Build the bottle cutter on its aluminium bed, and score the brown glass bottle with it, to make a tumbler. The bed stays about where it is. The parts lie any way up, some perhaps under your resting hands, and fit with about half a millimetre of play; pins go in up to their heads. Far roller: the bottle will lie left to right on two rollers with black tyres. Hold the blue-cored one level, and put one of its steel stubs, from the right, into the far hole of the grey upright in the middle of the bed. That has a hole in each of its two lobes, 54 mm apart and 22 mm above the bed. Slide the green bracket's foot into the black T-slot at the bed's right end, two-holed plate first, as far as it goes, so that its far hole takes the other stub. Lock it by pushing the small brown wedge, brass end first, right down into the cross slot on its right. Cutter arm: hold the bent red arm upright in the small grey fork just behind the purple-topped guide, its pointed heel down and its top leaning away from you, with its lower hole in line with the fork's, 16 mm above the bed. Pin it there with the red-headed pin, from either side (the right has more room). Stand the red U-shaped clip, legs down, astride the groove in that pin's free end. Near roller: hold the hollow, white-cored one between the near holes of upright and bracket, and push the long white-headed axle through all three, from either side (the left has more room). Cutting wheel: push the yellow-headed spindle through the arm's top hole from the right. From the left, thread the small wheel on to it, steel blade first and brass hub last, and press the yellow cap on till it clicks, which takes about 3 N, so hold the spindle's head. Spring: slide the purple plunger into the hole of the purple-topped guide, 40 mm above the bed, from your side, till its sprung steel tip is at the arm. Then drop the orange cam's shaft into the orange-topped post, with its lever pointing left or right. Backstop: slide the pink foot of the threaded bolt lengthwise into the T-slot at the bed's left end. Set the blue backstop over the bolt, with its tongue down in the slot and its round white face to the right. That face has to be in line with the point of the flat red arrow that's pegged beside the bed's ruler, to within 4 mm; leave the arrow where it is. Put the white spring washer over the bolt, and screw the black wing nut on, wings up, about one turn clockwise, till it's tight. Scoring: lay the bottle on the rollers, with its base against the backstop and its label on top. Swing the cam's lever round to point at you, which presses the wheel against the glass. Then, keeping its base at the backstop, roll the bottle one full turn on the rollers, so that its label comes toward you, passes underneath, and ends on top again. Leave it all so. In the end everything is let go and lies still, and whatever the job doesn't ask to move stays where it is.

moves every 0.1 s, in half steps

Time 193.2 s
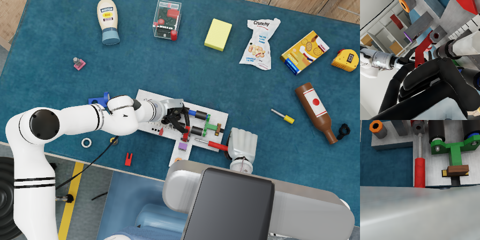C579 R542770278448586501529516594015e590695226 L510757292580527446518575564016e436656276

R486506503
R483502506
R487500505
R495500503
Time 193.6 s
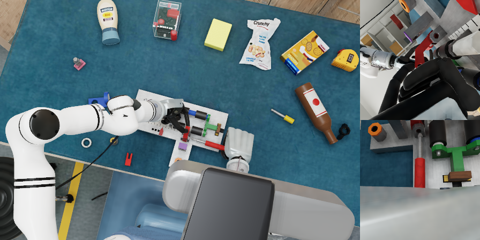C579 R540771279448585501529516594015e588696227 L510757292580527446518575564016e436656276

hold
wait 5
R498498500500494500490
R498496500500490500490 L500502502
R500496500500492500490
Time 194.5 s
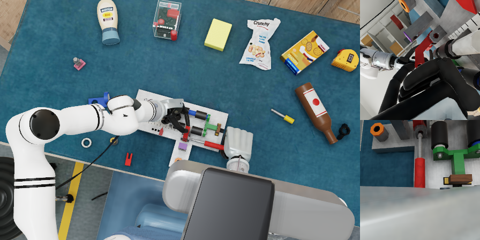C579 R539771279448585499525516595015e589695227 L510758293579528446518574564016e436656276

hold
hold
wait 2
R498500500
R496502501500502500490
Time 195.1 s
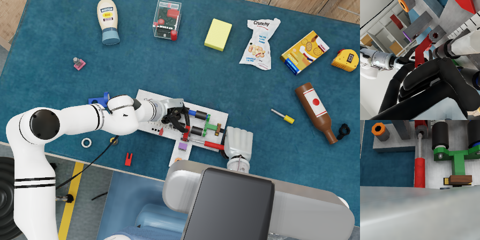C579 R539770279448585499524516596015e589694227 L510758293580527446518574564016e436656276

R494502501
R492500502
R492500502
R491500504
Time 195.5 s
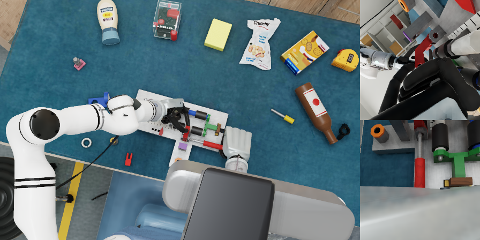C579 R538771279448586499525516595015e588695228 L510758293580527446518574564016e436656276

R488500503
R488500503
R488500503
R486500503
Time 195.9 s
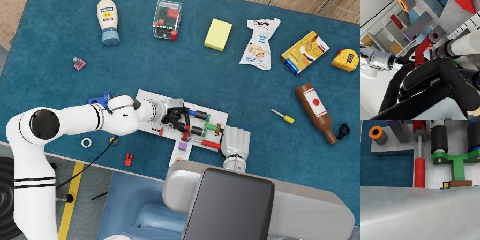C579 R537771280448586499525516595015e587695228 L510758293580527446518574564016e436656276

R486500503
R486498501
R488498501
R500500500500500500490
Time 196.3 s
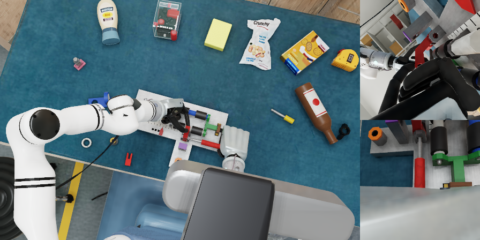C579 R537771280449586499526516595015e586696229 L510758293580527446518574564016e436656276

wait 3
R500500498
R501500496501500504490
L500500502
L501502504
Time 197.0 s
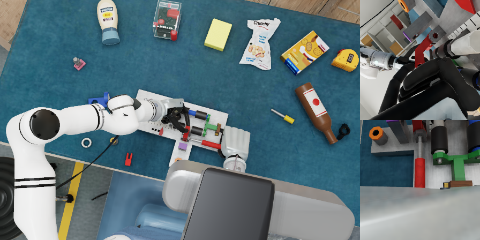C579 R537771280448585500526516595015e587695228 L510758293579528446518574564016e436657276

L499500504
hold
hold
hold
R498500500 L501500504
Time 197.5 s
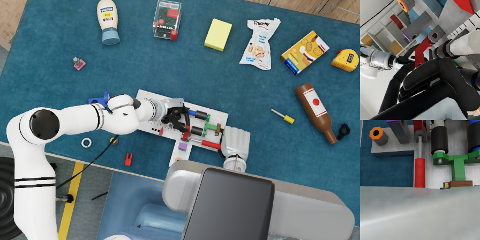C579 R537771280448585500526516595015e587695228 L510758293579527446518575564016e436657276

R499502504 L501500504
R498502502 L501500504
hold
hold
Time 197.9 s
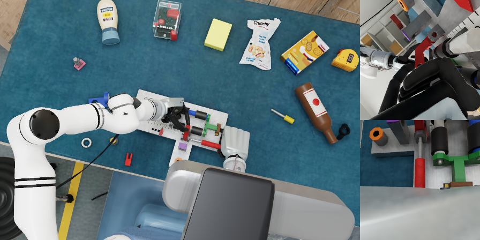C579 R537771280447585500525516595015e587695228 L510758293580527446518575564016e436657276

hold
R500500502
R498500502
R497500503
R495500503
R495500503
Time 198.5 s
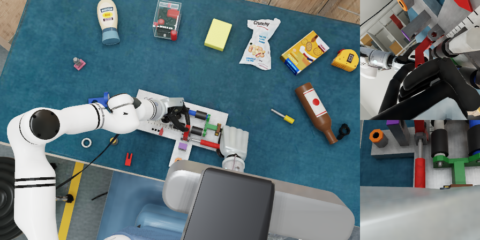C579 R536771280447585499525516595015e586696228 L511758293580527446518574564016e436657276

R495500503
R500500500
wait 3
R500500502
hold
R497502503
R495502503
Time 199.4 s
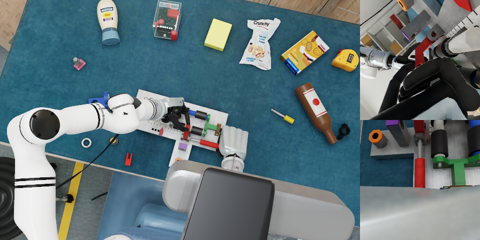C579 R536771280448585500526516595015e586696229 L510758294580527446518574564016e436657276

R500500500
R500500500
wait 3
L500500500500500500530
L500500500500500500530
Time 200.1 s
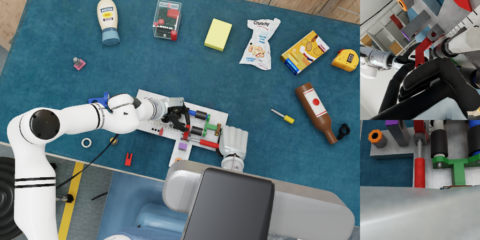C579 R536771280448585500525516595015e585696229 L510758294580528446518574564026e436657276

L500500500500500500521
L500500500500500500507
L500500500500500500505
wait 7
R500498502
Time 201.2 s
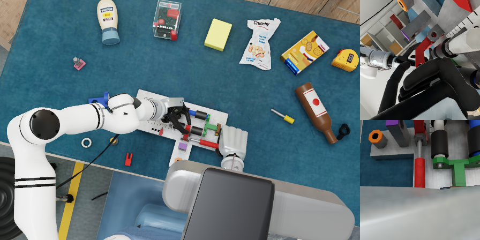C579 R536771280447585500525516595015e585696229 L510758293579528446518574564036e436657276

R497498503
R493500504
R489500504
R486500503
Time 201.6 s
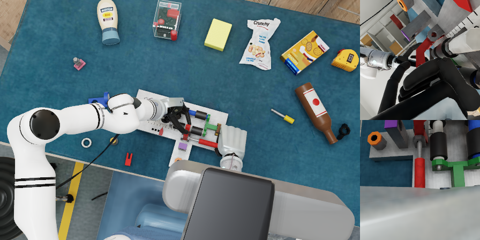C579 R535771281448585500526516595015e584696229 L510758293579528446518574564036e436657276

R486500503
R485500505
R500500500
R500500500500500500490
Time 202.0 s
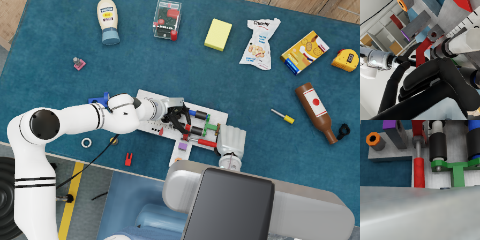C579 R535771281448585500526516595015e584697230 L510758293579528446518574564036e436657276

hold
hold
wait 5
R498498498
R498496498500496502490
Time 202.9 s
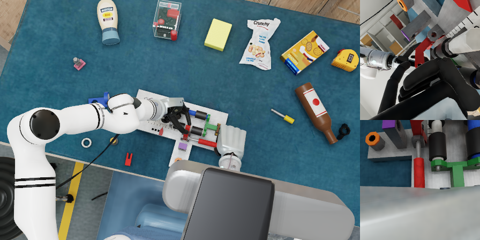C579 R534771281448586500526516595015e583697230 L510758293579528446518574564036e436657276

R498496498
R498498498
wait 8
R500500498
R502500498
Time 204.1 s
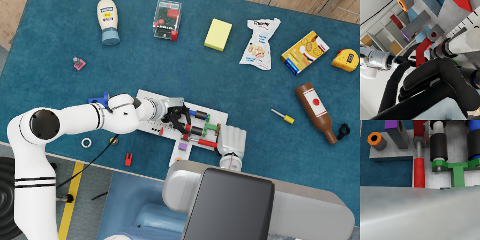C579 R535771281448585499525516595015e584696229 L510758293579528446518574564036e436657276

hold
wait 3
R500502502
R503504503
R503504503
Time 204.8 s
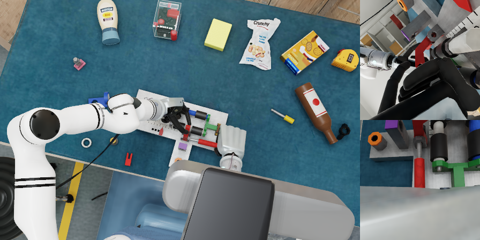C579 R534771281448585499525516596015e585696229 L510758293579528446518574564037e436657276

hold
hold
hold
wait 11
R498498500
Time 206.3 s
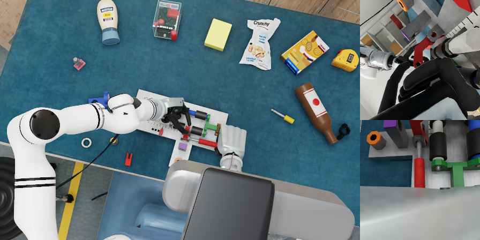C579 R535771281448585499525516596015e585696229 L510758293579528446518574564037e436657276

R496498499
R494496499
R492496500
R490496500
